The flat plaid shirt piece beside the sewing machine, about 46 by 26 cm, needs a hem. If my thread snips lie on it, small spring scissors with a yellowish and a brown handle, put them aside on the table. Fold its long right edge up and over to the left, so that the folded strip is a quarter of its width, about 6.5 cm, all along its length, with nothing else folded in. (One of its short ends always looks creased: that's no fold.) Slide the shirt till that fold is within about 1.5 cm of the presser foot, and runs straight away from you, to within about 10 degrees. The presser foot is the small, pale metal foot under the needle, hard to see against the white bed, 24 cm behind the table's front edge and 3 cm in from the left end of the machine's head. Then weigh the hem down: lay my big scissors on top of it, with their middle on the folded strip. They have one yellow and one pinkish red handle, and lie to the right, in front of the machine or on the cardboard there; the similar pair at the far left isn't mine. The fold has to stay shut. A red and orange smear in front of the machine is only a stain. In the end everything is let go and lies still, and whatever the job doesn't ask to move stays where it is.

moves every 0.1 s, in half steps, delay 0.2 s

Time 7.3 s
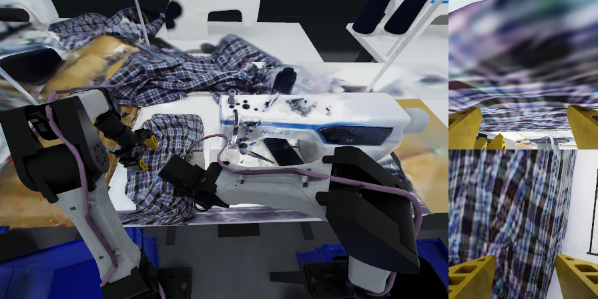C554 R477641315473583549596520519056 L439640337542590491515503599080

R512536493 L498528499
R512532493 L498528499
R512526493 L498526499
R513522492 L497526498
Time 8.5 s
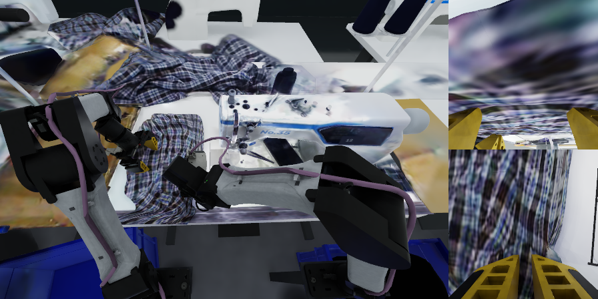C554 R478644317472581551596521518011 L439642337543590493515501599080

R510518488494498494491 L498518496
R510518488494500494491 L498518496
R510518488494500494491 L498518496
R510518488494500494491 L496518495
R510516488494498494491 L496518495
R510516488494498494491 L498518496
R509516489494498494491 L498518496
R509516489494498494491 L498518496
R509516489494498494491 L496518495
R509516489494498494491 L496518495
R509516489494498494491 L496518495
R509516489494498494491 L498518496
R509516489494498494491 L498518496
R509516489494498494491 L498518496
R502492494494498494491 L496518495
R491468499494498494491 L496518495
R480452501494498494491 L496518495
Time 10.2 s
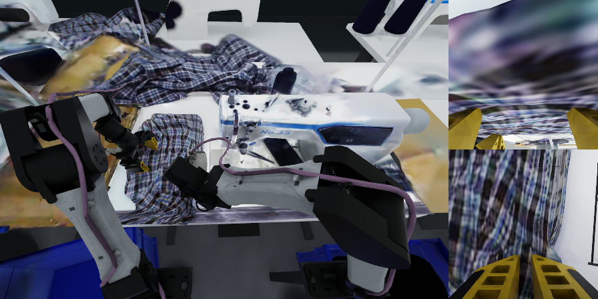C554 R478645317472581551596522518011 L439642337543590493515500599080

R469438499 L498518496
R458430499 L498518496
R442422498503498507491 L498518496
R425422498505496511491 L496518495
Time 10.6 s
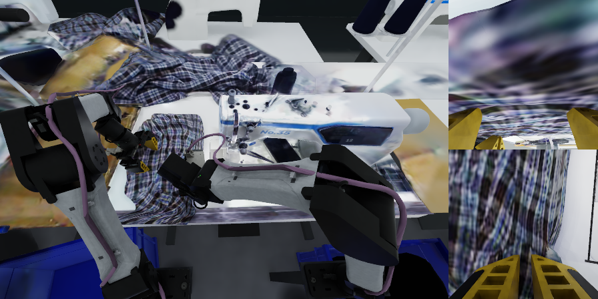C554 R477643317479585548597515516010 L439642337543590493515500599080

R407420499508496517491 L496518495
R393424499509494523491 L498518496
R376426500511494531491 L499518494
R363434501512492537491 L501518496
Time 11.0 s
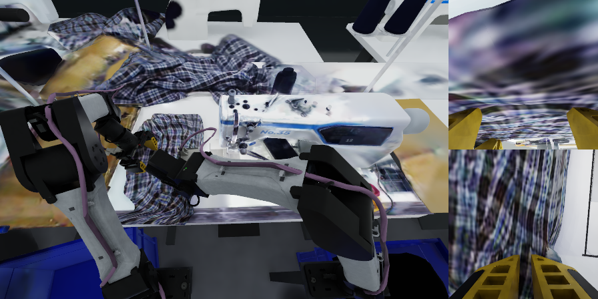C554 R476642317489589545599505514010 L439642337543590493515500599080

R369434503511490541491 L504518493
R361438504514488545491 L508516491494502501500
R368434504514486548491 L512514489494504498500
R370432505513486549491 L515514488494504498500
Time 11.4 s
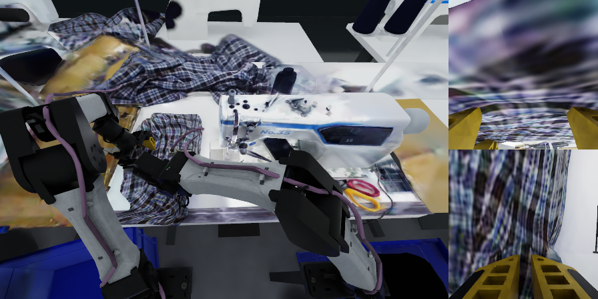C554 R473643316496589545599498511010 L437643338541591495515499599080

R362442505514484552491 L518514488492504497500
R365442505514484552491 L518514488492504497500
R365440505514484552491 L519514486492504497500
R368440504514484552491 L522514485492504495500
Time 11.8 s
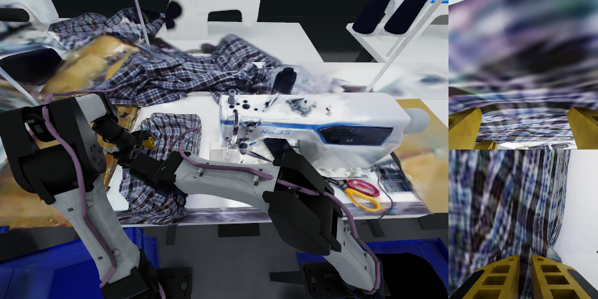C554 R472644316498590545599497510010 L436643338540592496515498599080

R361448504514484552491 L522514485492504495500
R361448504514484552491 L522514485492504495500
R362446505514484555491 L522514485492504495500
R364446504514482555491 L524514485492504495500
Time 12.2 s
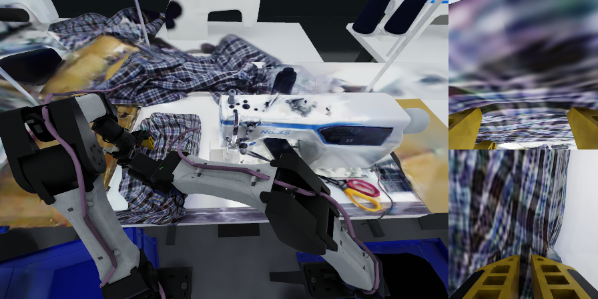C554 R472644316499590544599496510010 L436643338539592496515498599080

R359454503514482555491 L527514484490504493500
R359454503514482555491 L525514483490504493500
R359452503514482555491 L525514483490504493500
R361452504514482555491 L527514484490504493500
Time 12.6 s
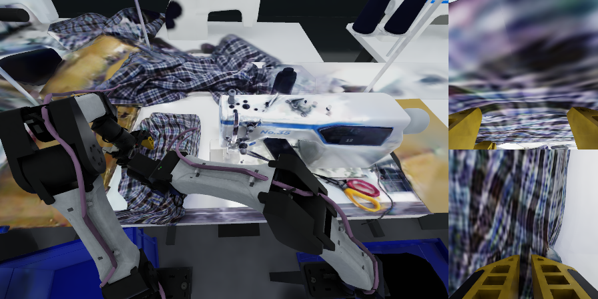C554 R471644317500590544599496510010 L435643338539592496515498599080

R362452503514482555491 L528514483491504492500
R362452503514482555491 L528514483491504492500
R362452503514482555491 L528514483491504492500
R362452503514482555491 L528514483491504492500
R362452503514482555491 L528514483491504492500
R362452503514482555491 L528514483491504492500
R362452503514482555491 L528514483491504492500
R362452503514482555491 L528514483491504492500
R362452503514482555491 L528514483491504492500
R362452503514482555491 L528514483491504492500
R500500500500500500491 L528514483491504492500
L528514483491504492500
R494500498 L528514483491504492500
R494500498 L528514483491504492500
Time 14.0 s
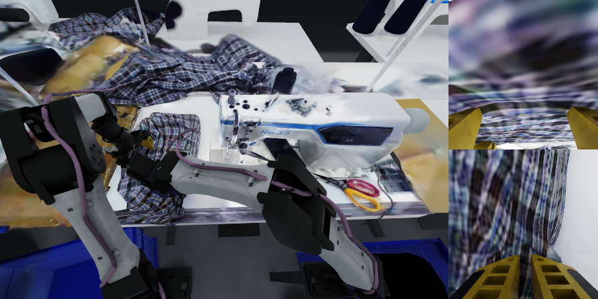C554 R471644317500590544599496509010 L435643339538592496515498599080

R491490499502498511491 L524514485491504492500
R491480499507500519491 L518514488490504493500
R488472500509500527491 L515514488490504493500
R483464501509500527491 L511514490490504493500
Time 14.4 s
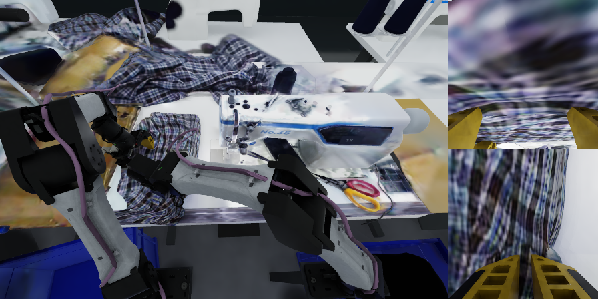C554 R471645317498589545600497509010 L435643339538592496515498599080

R482458502509500527491 L508514491490502493500
R482452502509500527491 L504514493492502495500
R479446503510502528491 L502514494493502496500
R479442503509502530491 L498514496493502496500
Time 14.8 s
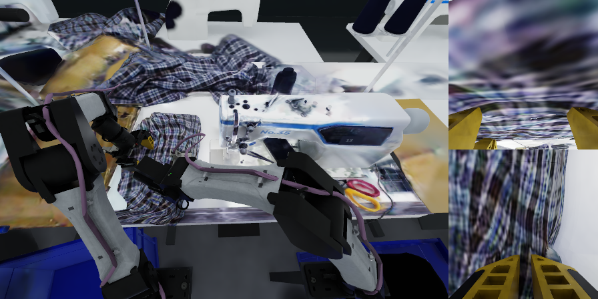C554 R471645316491587548599506508010 L435643338540592495515499599080

R479442503509502527491 L498516496494502498500
R481444504507500522491 L499516494494502498500
R480444506505500518491 L501516496
R481444504505500515491 L501516496
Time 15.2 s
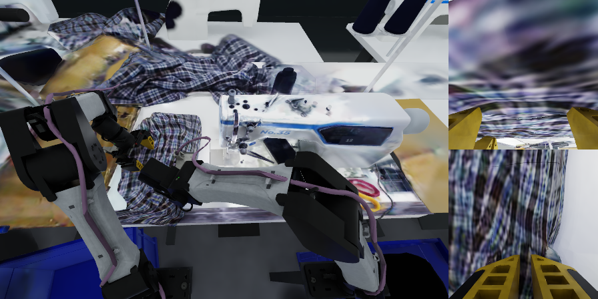C554 R471645316486586550599512508010 L435643339541591494516500599080

R481444504505500515491 L501516496
R481444504505500515491 L501516496
R482446505506500513491 L499514497
R482448505506500513491 L499514497
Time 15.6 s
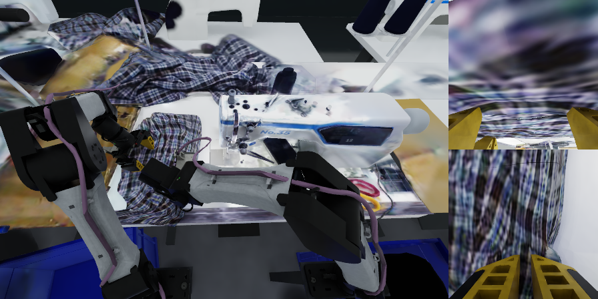C554 R471644316485586549599514507010 L435643338541591493516500599080

R484454506507498512491 L499514497
R486466507506500509491 L499514497
R488482507506500506491 L501514498
R491494506 L501514498
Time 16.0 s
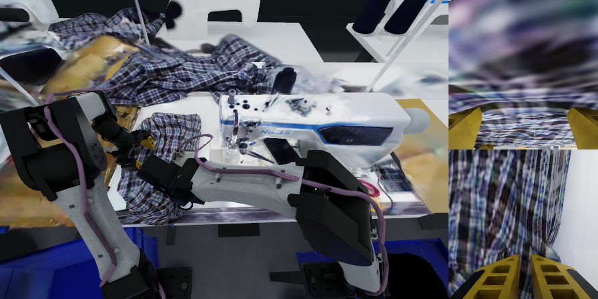C554 R471640315482585549598517507010 L435643338542591493516500599080

R491496506 L499514497
R491496506 L499514497
R493496507 L499514497
R494498506 L499514497
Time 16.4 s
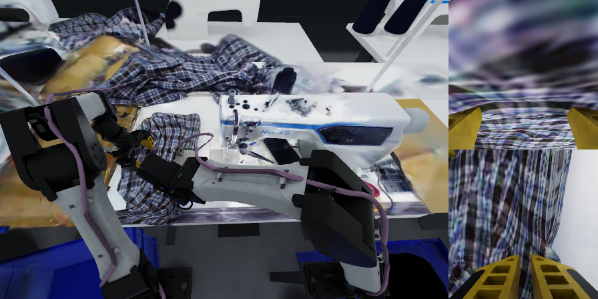C554 R470639315480584550598519507010 L435643338542591493516500599080

R494498506 L499514497
R496498507 L499514497
R496500507 L501514498
R498500506 L499514497
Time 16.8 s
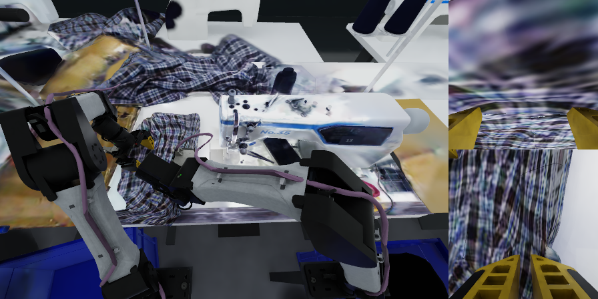C554 R469638315480584550598519508010 L435643338542591493516500599080

R498502506 L499514497
R498502506 L499514497
R498502506 L499514497
R499502504 L499514497
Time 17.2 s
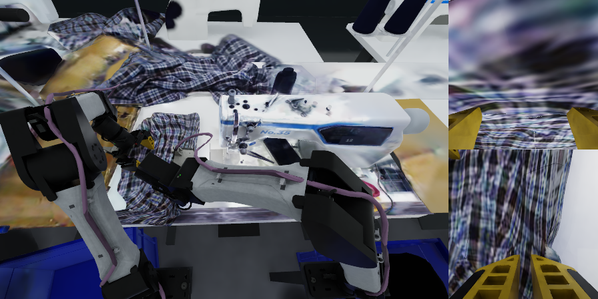C554 R469638315479584550598520508010 L435643338542590493516500599080

R499502504 L499514497
R499502504 L499514497
R499502504 L499514497
R499502504 L498514496
R499502504 L498514496
R499502504 L498514496
R487494501499498504492 L498514496
R472484499496498509492 L498514496
R462482499496498514492 L498514496
R461486498494496513492 L498514496
R472504496493498510492 L499514494
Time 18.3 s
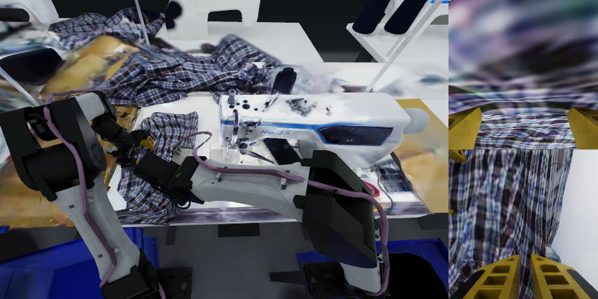C554 R467635316477583551597522509010 L435643339543590494516499599080

R493520496493500500492 L497514493
R502526494492500497492 L497514493
R502528494491502496492 L499514494
R499530494491502496492 L499514494
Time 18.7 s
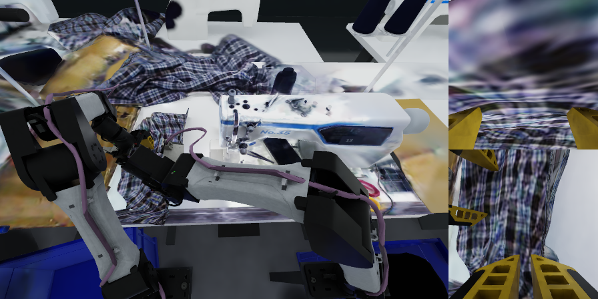C554 R460631316468580551594531511010 L435643339543590494516499599080

R499532494491502496492 L497514493
R502532494489502495492 L497514493
R510532492489502495492 L499514494
R514532490488502492492 L499514494
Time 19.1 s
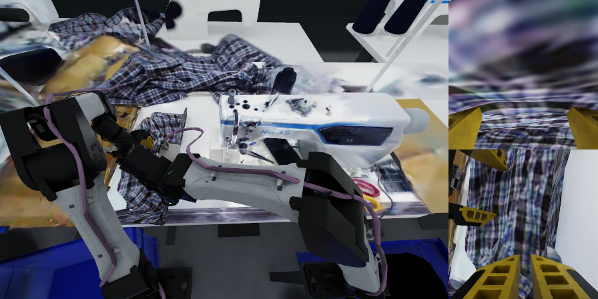C554 R456631316464579550593534512010 L435643339543590494516499599080

R518534490489502491492 L499514494
R518534490489502491492 L497514493
R518534490489502491492 L497514493
R518532490489502491492 L499514494
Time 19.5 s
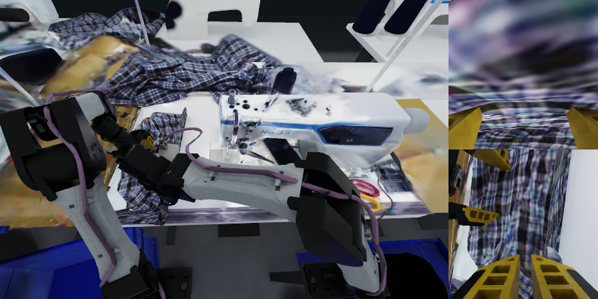C554 R456631316463579550593535513010 L435643339543590494516499599080

R518532490489502491492 L499514494
R518532490491502492492 L497514493
R518530490491502492492 L497514493
R518530490491502492492 L497514493
R518530490492502490492 L499514494
R517528492492502490492 L499514494
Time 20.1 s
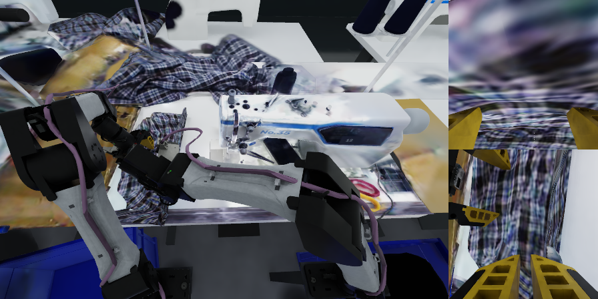C554 R455631316463579549593536512010 L435643339543590494516499599080

R517526492495500489492 L497514493
R516524494495500489492 L497512493
R516522494497500491492 L497512493
R515522495497500491492 L497512493
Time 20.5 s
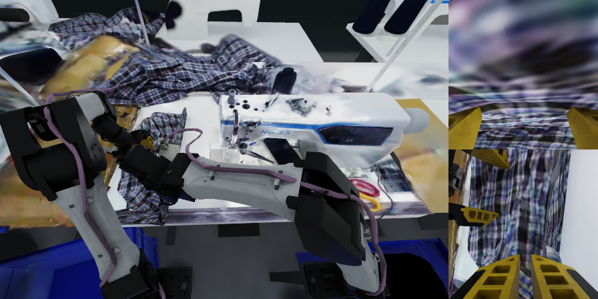C554 R456632316463579549593536511010 L435643339543590494516499599080

R513520494497500491492 L497512493
R513520494497500491492 L497512493
R513520494496500492492 L497512493
R513520494497500493492 L497512493
R513520494497500493492 L497512493
R513520494498500492492 L499512494
R513520494498498492492 L497512493
R513520494498498492492 L497512493
R512520493498498492492 L497512493
R486514496493492496492 L497512493
R461506498489486502492 L497512493
R446512498487482506492 L497512493
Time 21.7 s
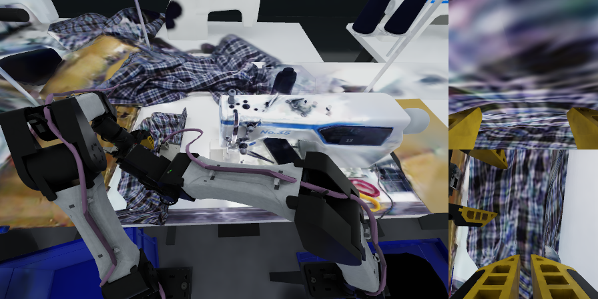C554 R456632316464580548593536510010 L435643339543590494516499599080

R449520498488482507492 L497512493
R446528498493484507492 L497512493
R442534498497486508492 L497512493
R442536498501486510492 L497512493
